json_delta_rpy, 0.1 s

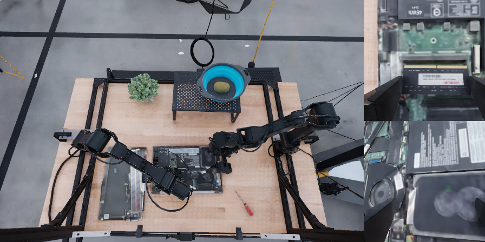R -63 -117 37, -23 58 -78, 97 5 -25, 79. L -126 89 31, 33 1 -94, 1 -100 0, 67. Camera -313 19 1049, 40 0 -92, 1 -100 0

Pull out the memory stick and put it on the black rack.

{"right": {"position": {"x": -0.8, "y": 3.3, "z": 4.2}, "rotation": {"roll": 0.2, "pitch": 0.2, "yaw": 0.1}, "grip": 1.00}, "left": {"position": {"x": -4.0, "y": -0.3, "z": 3.1}, "grip": 0.69}}
